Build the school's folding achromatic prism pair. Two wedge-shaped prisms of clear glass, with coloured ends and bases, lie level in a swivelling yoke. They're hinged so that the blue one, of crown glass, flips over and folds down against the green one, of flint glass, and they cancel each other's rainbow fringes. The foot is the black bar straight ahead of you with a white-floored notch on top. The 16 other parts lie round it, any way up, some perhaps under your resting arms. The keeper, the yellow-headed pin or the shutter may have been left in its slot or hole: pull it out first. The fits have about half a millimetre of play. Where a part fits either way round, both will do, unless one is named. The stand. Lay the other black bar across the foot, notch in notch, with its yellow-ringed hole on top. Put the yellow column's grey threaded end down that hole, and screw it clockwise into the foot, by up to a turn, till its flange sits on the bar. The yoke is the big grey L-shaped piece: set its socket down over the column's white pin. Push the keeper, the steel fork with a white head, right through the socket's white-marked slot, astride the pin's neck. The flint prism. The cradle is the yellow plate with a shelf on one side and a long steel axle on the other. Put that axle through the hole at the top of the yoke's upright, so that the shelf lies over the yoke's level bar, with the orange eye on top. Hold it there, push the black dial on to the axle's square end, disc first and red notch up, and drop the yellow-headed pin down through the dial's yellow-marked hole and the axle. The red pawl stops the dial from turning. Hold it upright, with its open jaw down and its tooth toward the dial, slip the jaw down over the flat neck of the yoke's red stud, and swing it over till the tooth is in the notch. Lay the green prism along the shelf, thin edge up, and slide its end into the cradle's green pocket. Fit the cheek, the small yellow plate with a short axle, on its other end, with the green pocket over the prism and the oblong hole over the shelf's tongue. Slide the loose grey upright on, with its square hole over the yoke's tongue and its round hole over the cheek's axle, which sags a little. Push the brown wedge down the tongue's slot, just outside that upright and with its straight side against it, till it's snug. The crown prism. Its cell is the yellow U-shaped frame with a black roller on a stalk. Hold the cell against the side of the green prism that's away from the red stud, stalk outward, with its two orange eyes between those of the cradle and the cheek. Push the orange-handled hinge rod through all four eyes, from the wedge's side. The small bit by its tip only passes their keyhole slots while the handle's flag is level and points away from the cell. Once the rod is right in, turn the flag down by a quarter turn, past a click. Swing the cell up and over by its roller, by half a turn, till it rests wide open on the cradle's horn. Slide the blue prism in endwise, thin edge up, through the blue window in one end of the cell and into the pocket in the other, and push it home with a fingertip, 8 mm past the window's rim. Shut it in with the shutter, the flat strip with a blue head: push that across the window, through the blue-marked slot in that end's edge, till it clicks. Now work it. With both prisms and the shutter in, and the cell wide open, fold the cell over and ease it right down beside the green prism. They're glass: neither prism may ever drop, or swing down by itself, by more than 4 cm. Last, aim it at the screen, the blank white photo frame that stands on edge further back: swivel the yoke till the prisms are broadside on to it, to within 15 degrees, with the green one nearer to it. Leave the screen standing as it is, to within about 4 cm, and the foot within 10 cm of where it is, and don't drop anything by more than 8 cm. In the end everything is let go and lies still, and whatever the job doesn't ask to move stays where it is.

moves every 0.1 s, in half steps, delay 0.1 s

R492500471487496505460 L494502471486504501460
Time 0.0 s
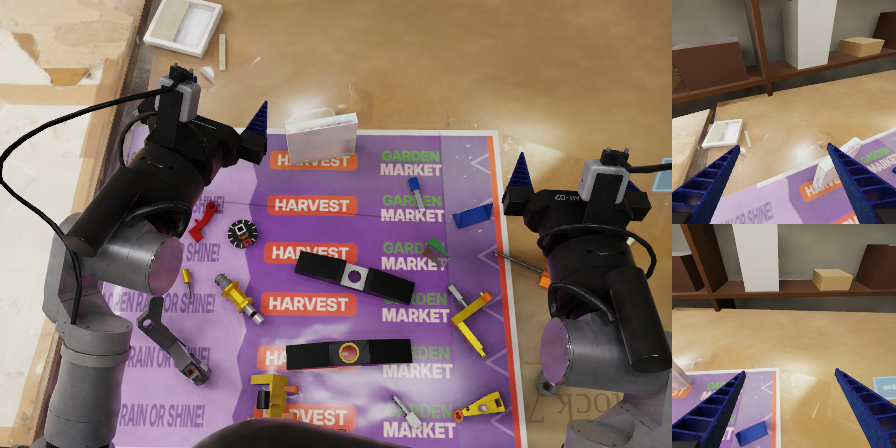C570 R576665334507527596600496494104e561659204 L465663358532525591594505466104e428661233

R485502442475492509460 L489504441472508501460
R494494458485494505471e552486482 L488496459484506501471e443488501
R492494459483494505490e560482484 L488496459484506501490e434482506
R483500440475490509500 L490506437472510503500
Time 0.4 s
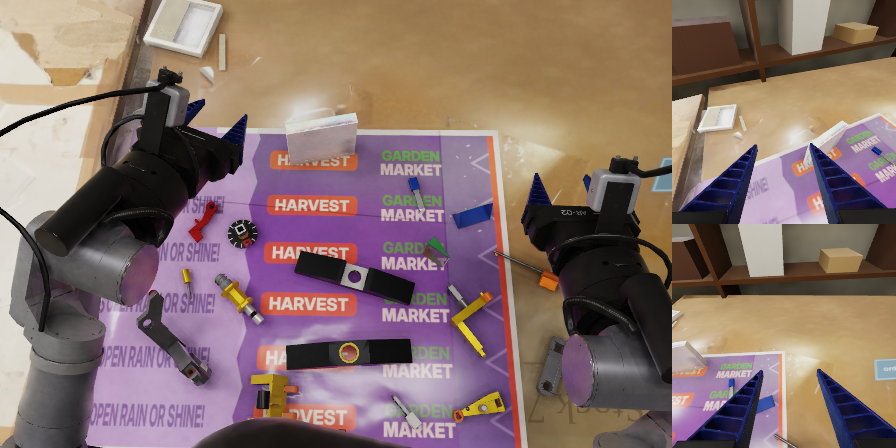C570 R574666325501540591600501498062e567658202 L464664350536538585592499461062e421659233

R488494459485494505500 L492498457482506503500
R494496458483494505500 L488498458482506503500
R484498440475490509500 L488504437472510501500
R495492462487494505500 L487496462484506501500
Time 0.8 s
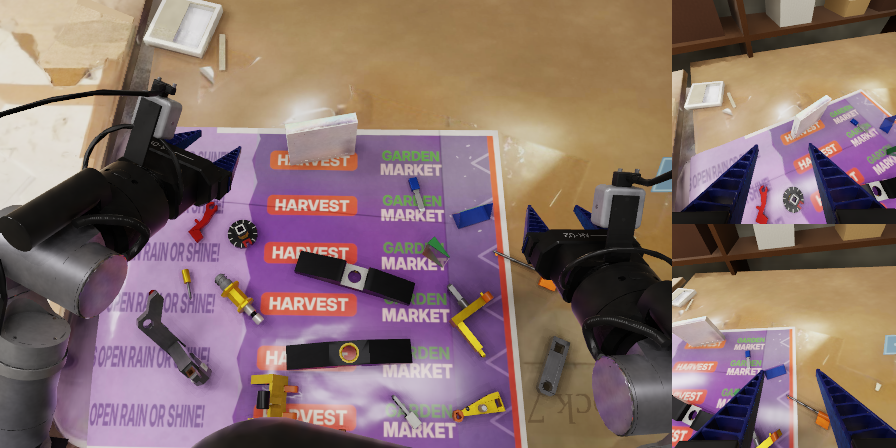C570 R570666314492555583600508504061e575655200 L462665338541554574589493456061e413656234

R493494463485494505500 L489496461482504501500
R486500439473492509500 L488502439472508501500
R495492462485494505500 L489494463484506503500
R493494463485494505500 L489498461482506503500
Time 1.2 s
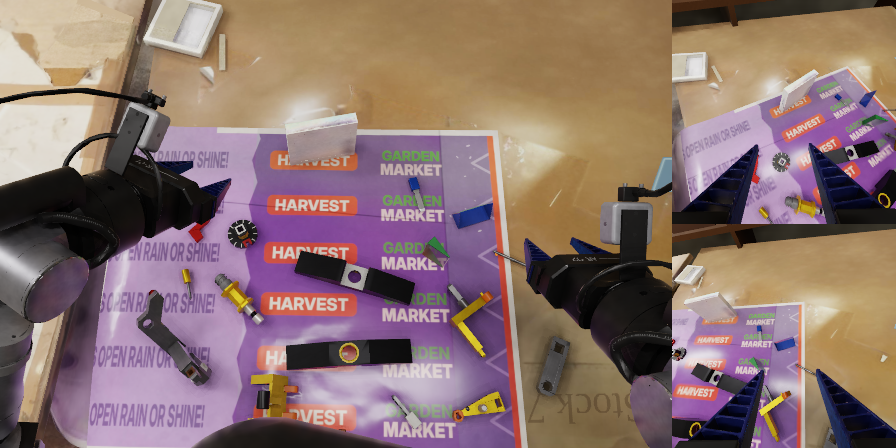C570 R568666304485566574599514507061e581651201 L460665328543565562587487453061e407653237

R484498440475492509500 L490500439472510501500
R495494462485494505500 L489496463484504501500
R495494462485494505500e548466495 L489498463484504501500e457470510
R487498441475492509500e562452492 L486502439472508501500e441454513
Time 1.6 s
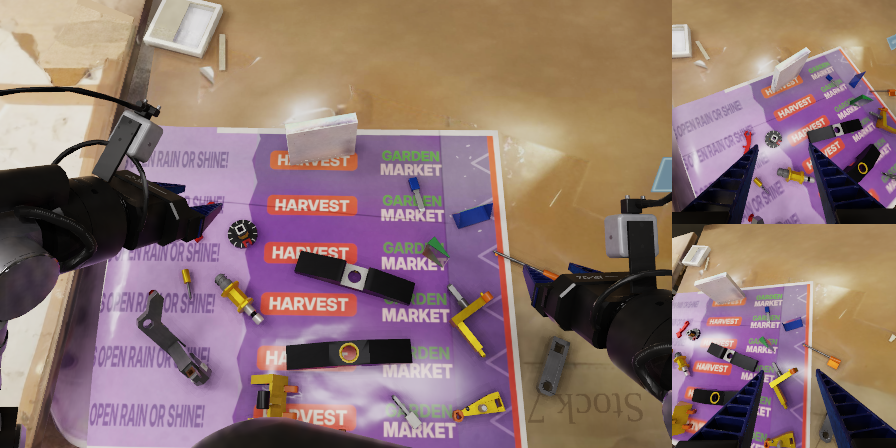C570 R566665295478574563597521510061e586648202 L458665318546574550585480451061e403650240

R494502458482494503500 L486504458480506504500
R495500464485494505500 L487502466484506503500
R489498455481492508500e540460494 L489502453480506502500e458460506
R494498460483494505500e547452489 L488500459482504501500e452452505
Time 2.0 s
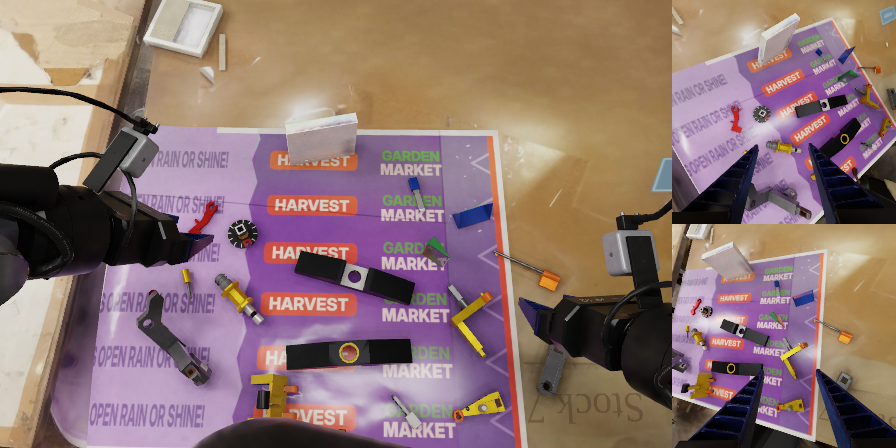C570 R563665285470581550595528512061e594642201 L456666307547581534582473450061e395643242

R497504476488498502500 L491504475488504502500
R496502480490498502500 L494502481490502502500
R493500475491496504500e528464488 L496502476488504502500e470464502
R496500478493498503500e534454485 L496500478490504502500e464454501
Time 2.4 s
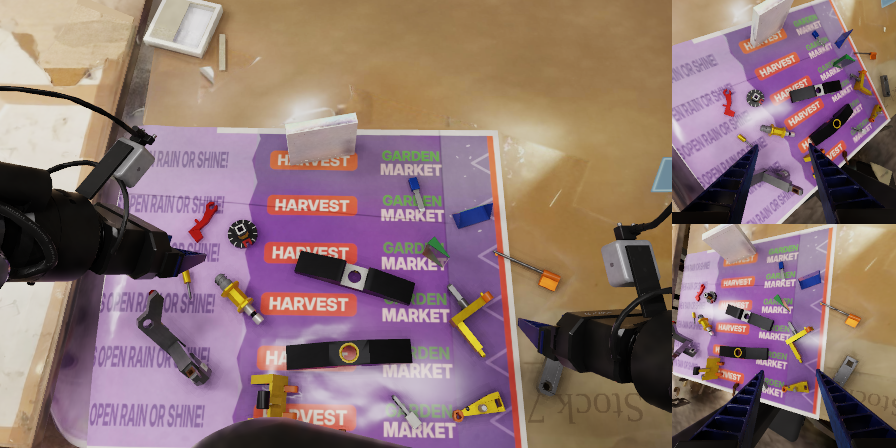C570 R562665279467584542594531512061e600635200 L455666301547584525581469451061e389637242

R500504480490498502500 L492504481492502501500
R497502484492498501500 L497504484492502500500
R497500486494498501500e517472495 L495502487492502500500e482472499
R495500485494496503500e521466492 L495500487494502501500e478466500
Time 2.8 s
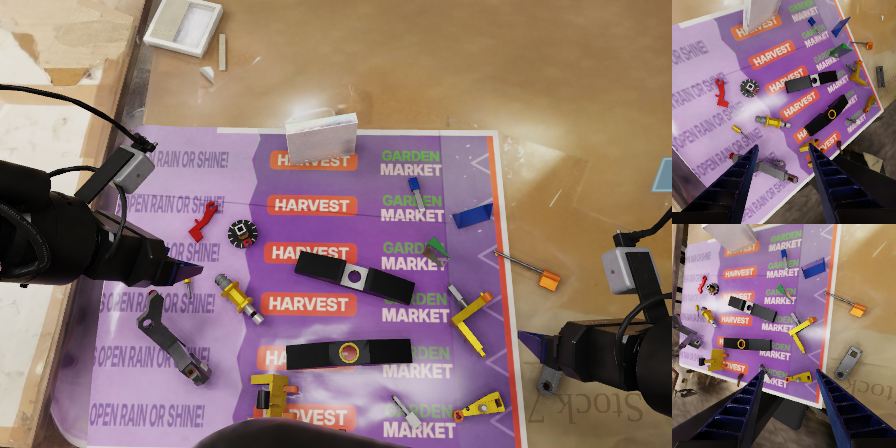C570 R561665275465586537593534512061e604629198 L455666298548586519580466451061e385632242

R499504484492498501500 L495504485494500501500
R500504490 L498502488
L499500494
Re506488497 Le493486503
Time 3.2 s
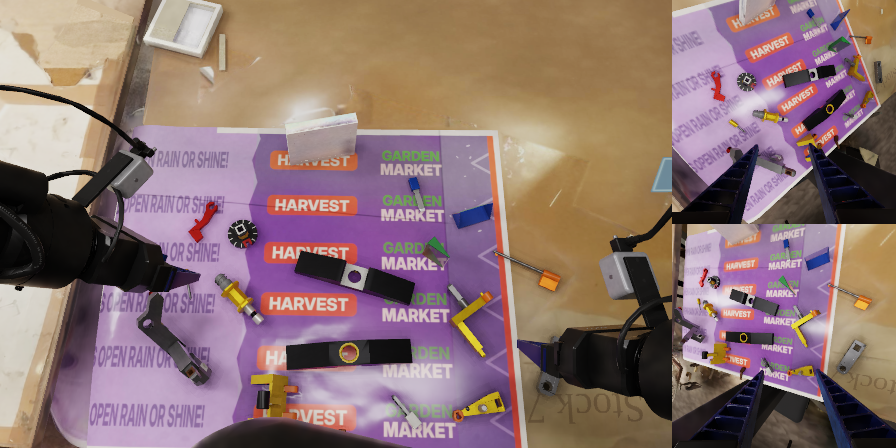C570 R561665273463587534593535512061e607625197 L454666296548586516580465452061e382628242

Re506488497 Le493488503
hold
hold
hold
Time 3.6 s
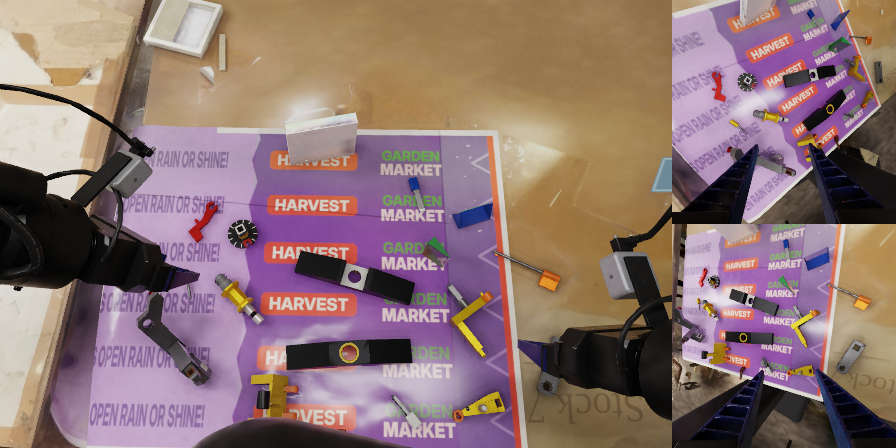C570 R561665273463587534593535512061e608624197 L454666296548586516580465452061e381627242

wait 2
L520518490503514504495
L543538480506528509495
L536526485505522505500
L535524483507522505500
L543536482512528508500
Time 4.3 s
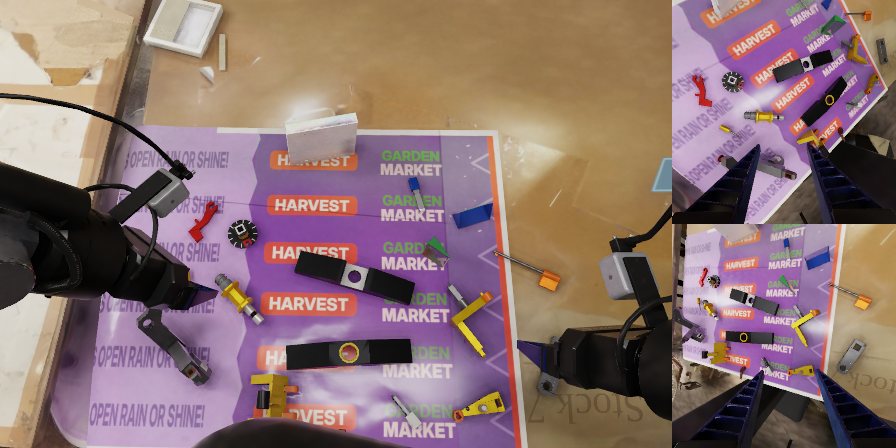C570 R561665273463587534593535512061e608624197 L460672292546588512574470440056e383628246

L535524483507522505500
L536524485505522505500
L546536483509528506500
L533528483505520505500
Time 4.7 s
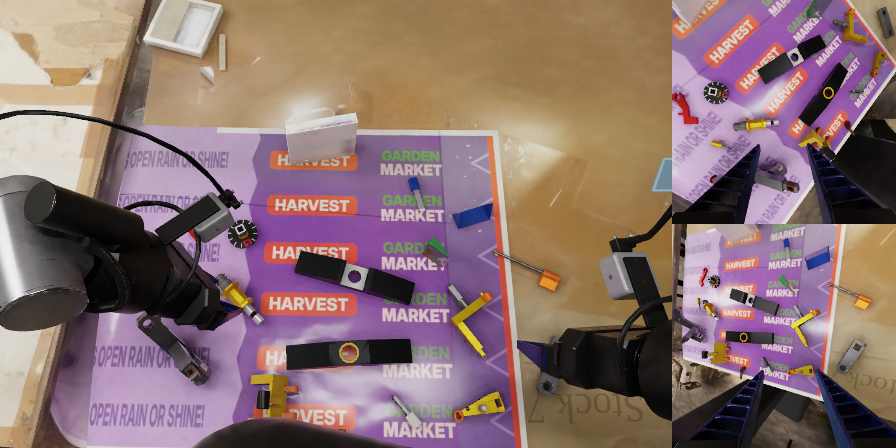C570 R561665273463587534593535512061e608624197 L468679288543590509563477426056e388631250

L533526483505522505500
L543536482510530508500
L533526483505520505500
L532526484505520505500e523506524
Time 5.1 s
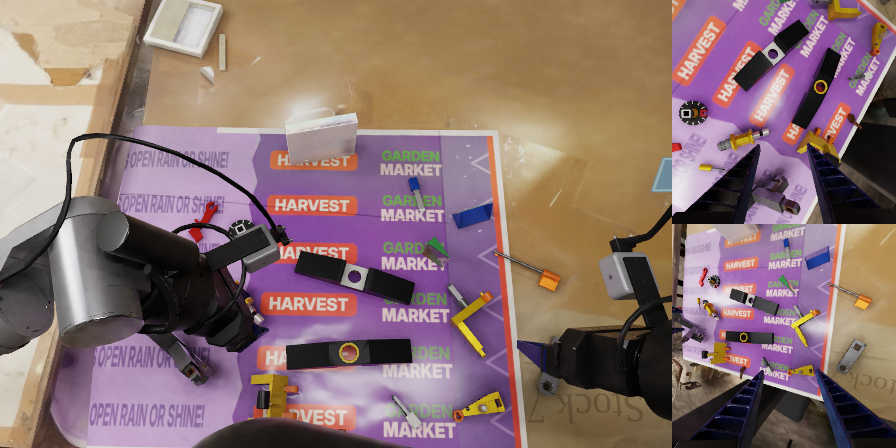C570 R561665273463587534593535512061e608624197 L476685284541591506550483415056e394636254

L542538484510528508500e534512530
L534526485507522505500
L532526486507522507500
L542538484510528508500
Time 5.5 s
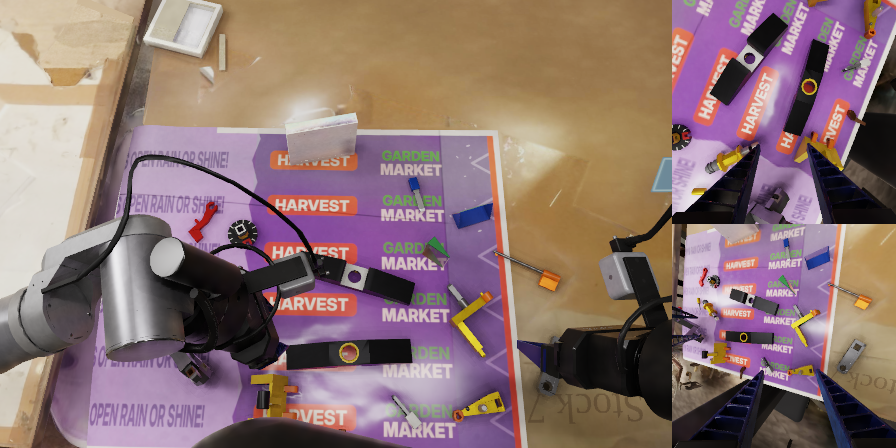C570 R561665273463587534593535512061e608624197 L483691281538593504536489407056e399638258

L533528483505520505500
L528526487505518507500
L536530487507524507500
L533528483507522505500
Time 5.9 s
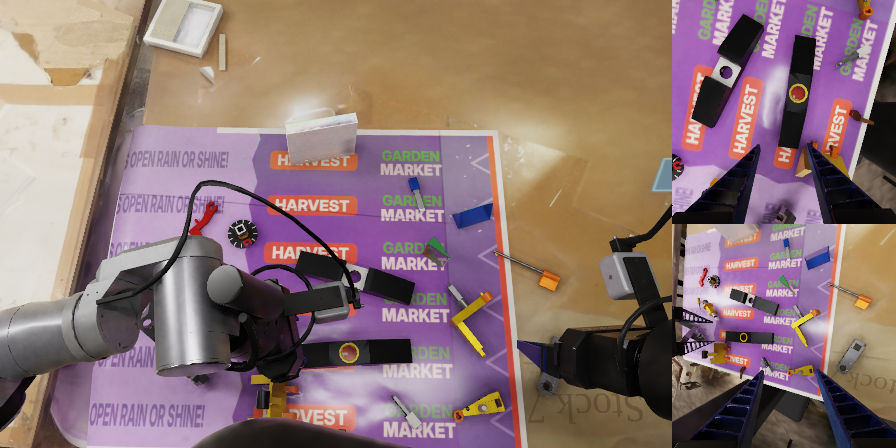C570 R561665273463587534593535512061e608624197 L490698277534594502521495402056e407642261

L521526494505514505500
L518526497503510504500e519500513
L515522501504506501500e512498510
L510518500502504502500
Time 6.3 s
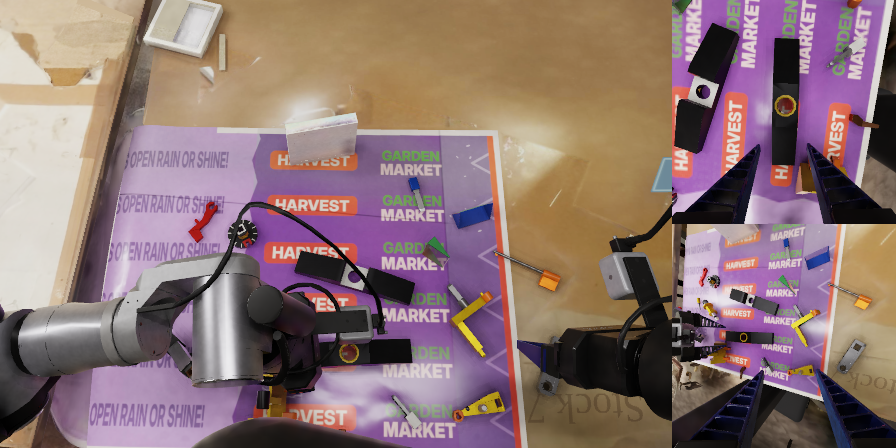C570 R561665273463587534593535512061e608624197 L495703275531595502511498401056e413643263

L510514500502504502500
L509512502
L508512500502504500500
L509512502502506502500
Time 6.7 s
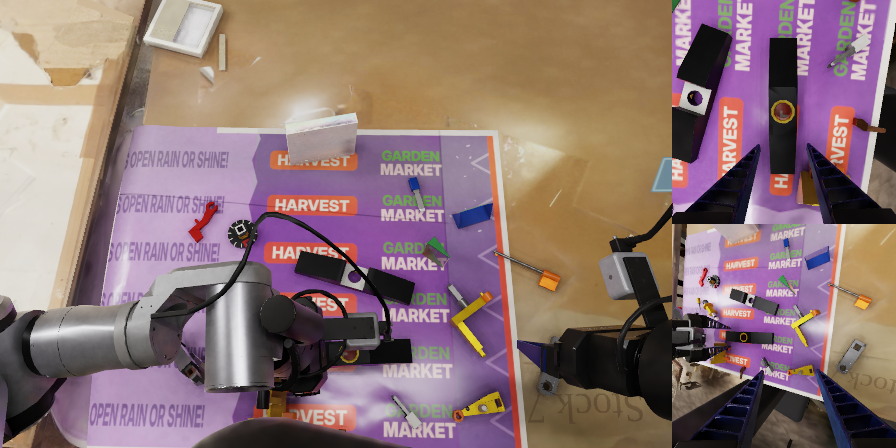C570 R561665273463587534593535512061e608624197 L497706274531595502508499400056e415644263

L509512502
L505506503
hold
L501500504
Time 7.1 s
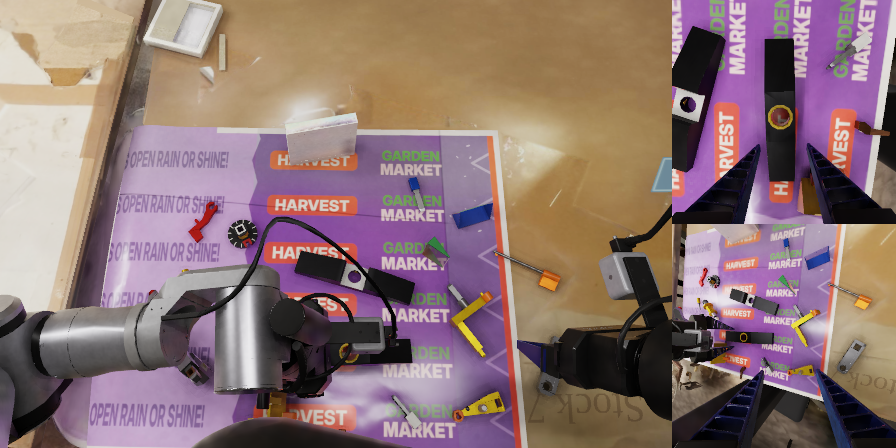C570 R561665273463587534593535512061e608624197 L498708274530595502506500400056e416645264

L501500504
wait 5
L502512502
L504522501
L502524498498502502500
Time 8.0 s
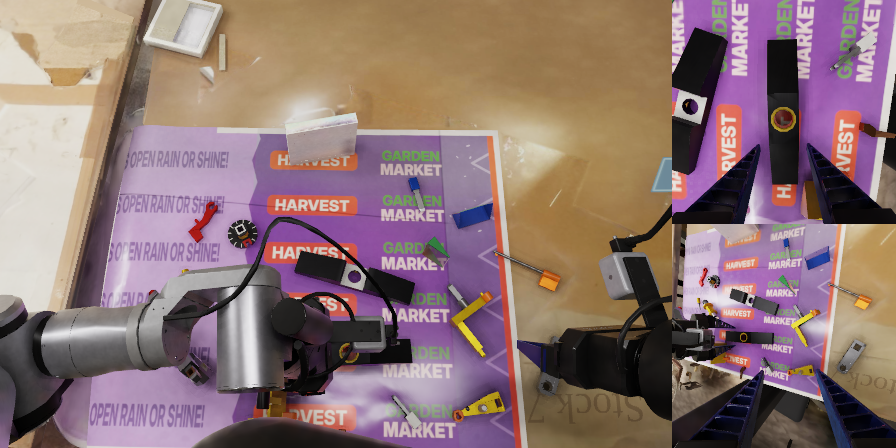C570 R561665273463587534593535512061e608624197 L499710275530595503506501400056e416645263

L502520498
L504516499
L504514499
L502514500
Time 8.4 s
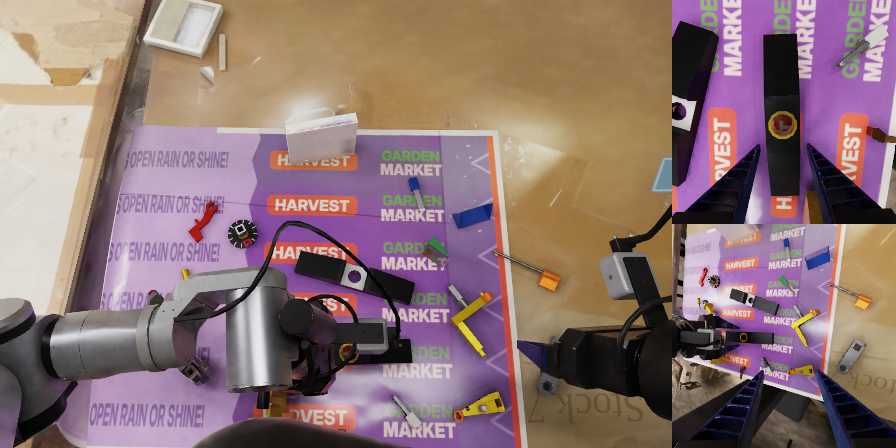C570 R561665273463587534593535512061e608624197 L500713275529596502505501400056e418646263

L502510498
L500510498
L502510498
L499506496498498500460
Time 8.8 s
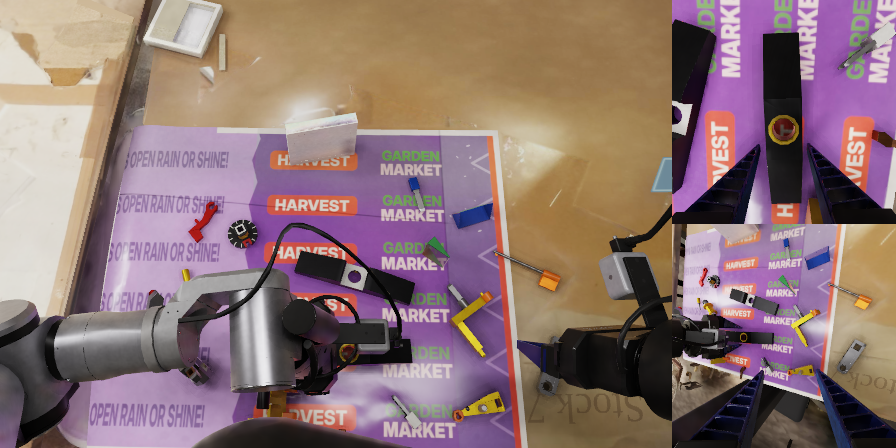C570 R561665273463587534593535512061e608624197 L500715275530596502505501400056e418646263

L499502496498500500460
L500502498498500500460
L500500498500500500464
L500500498500500500464
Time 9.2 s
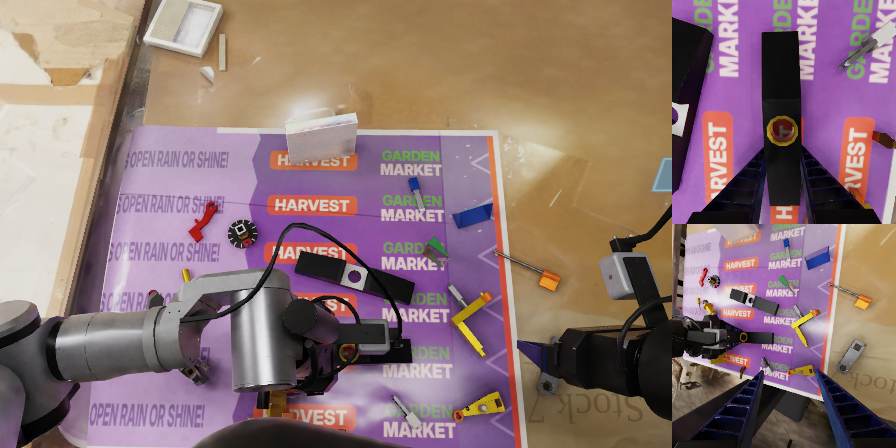C570 R561665273463587534593535512061e608624197 L500716275529596502505500400036e418646262

L500500498500500500464
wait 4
L500466502500494500490
L501430506500488500490
L515438524501478496490
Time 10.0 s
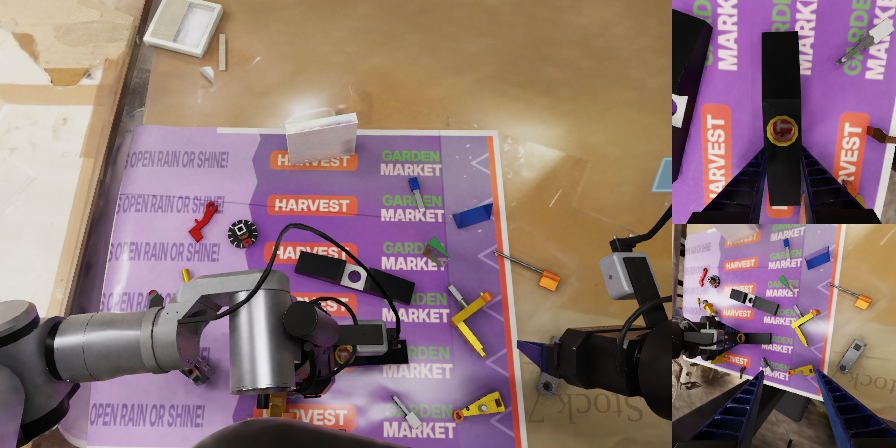C570 R561665273463587534593535512061e608624197 L498712274527596502508499400036e419646263

L521468535503466495490
L514486532502462498490
L514486530502462498490
L514488532502462498490
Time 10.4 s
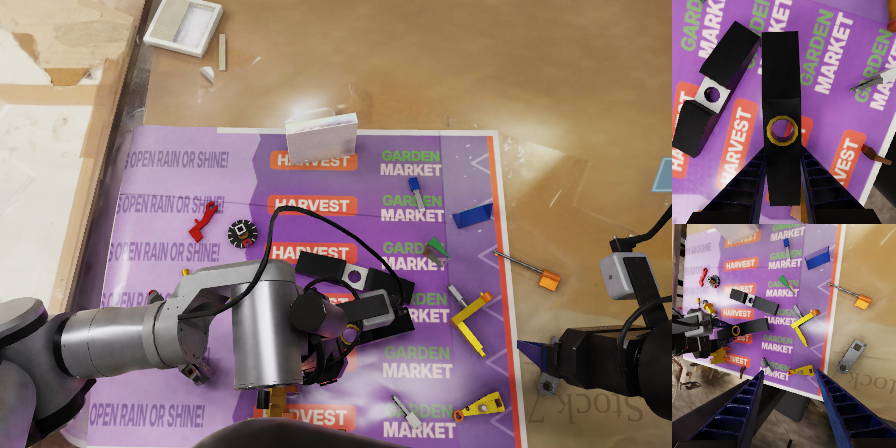C570 R561665273463587534593535512061e608624197 L501707279527596509532500405036e422647263

L514488532502462498490
L512486532502462498490e523496512
L512486532502462498490e521494516
L515486534502464500490
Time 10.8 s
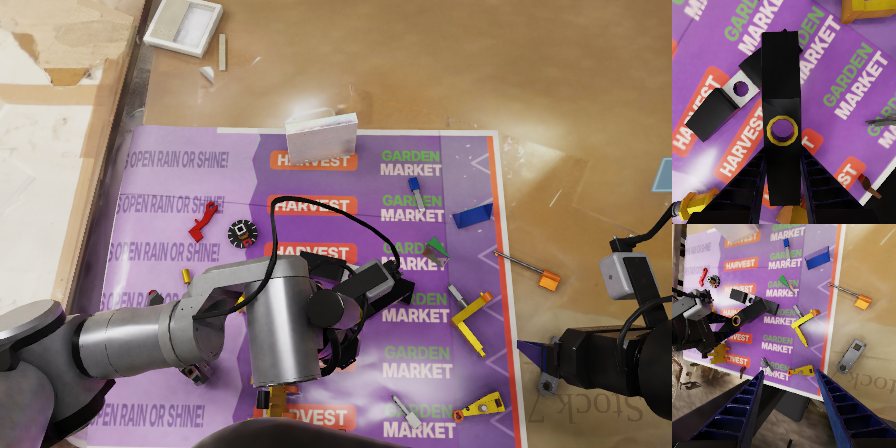C570 R561665273463587534593535512061e608624197 L502705285523596517558500419036e426648263

L514486532502464498490
L515484536504462497490
L513486536502460500490e528490519
L515486534502462498490e527484525
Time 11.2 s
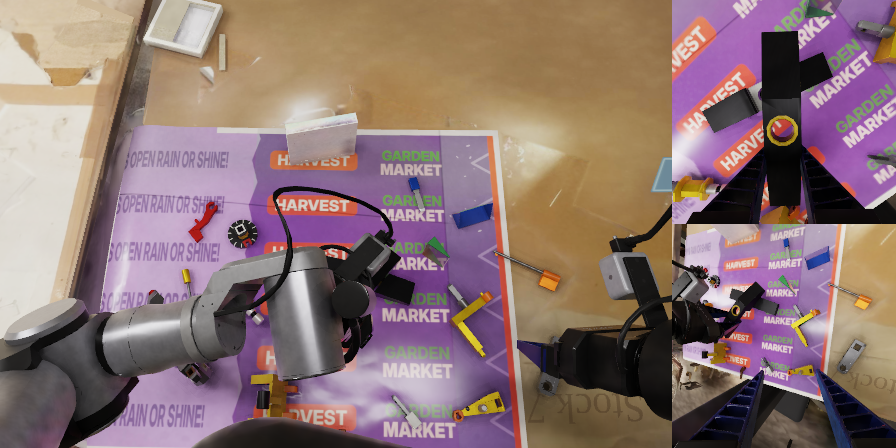C570 R561665273463587534593535512061e608624197 L504704290517596523579501439036e432649264

L513486534504464499490
L512486532502464500490
L515484534502464498490
L509486527504478497490e512476528
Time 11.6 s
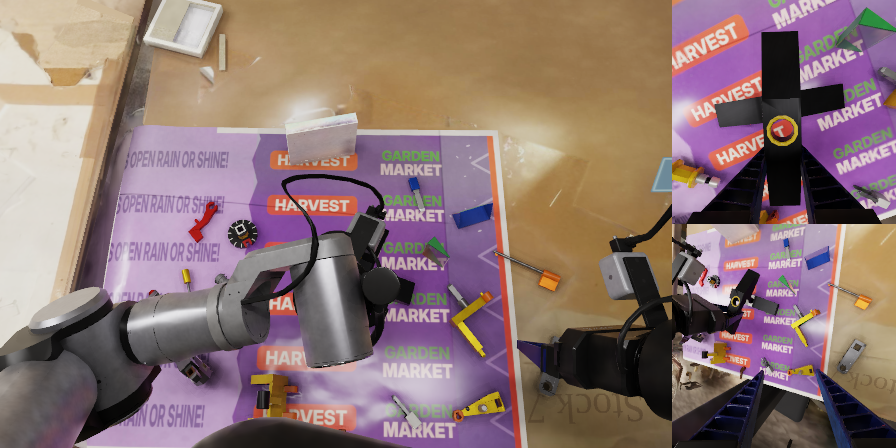C570 R561665273463587534593535512061e608624197 L506703296510596527593501463036e438647267

L507500513502492498490e496474531
L502508512
L503510507502498500490
L505510507
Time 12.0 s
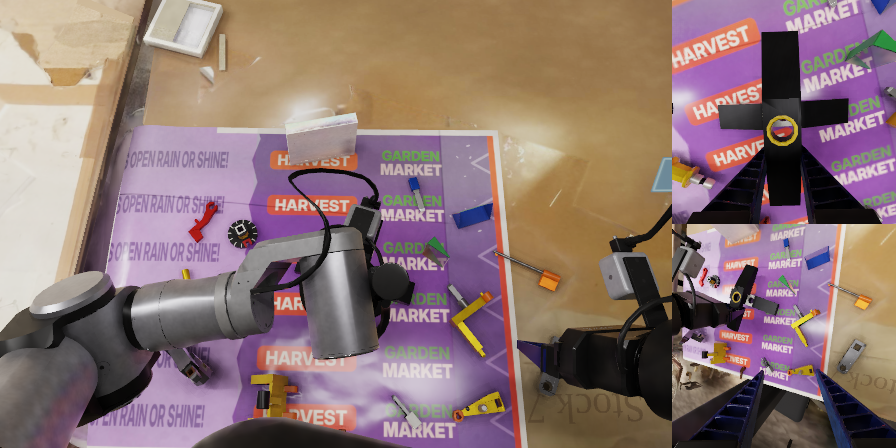C570 R561665273463587534593535512061e608624197 L506704298508596528595501469036e439644270

L505510507502496498490e497484517
L505508507e496480521
L502504512
L505500507
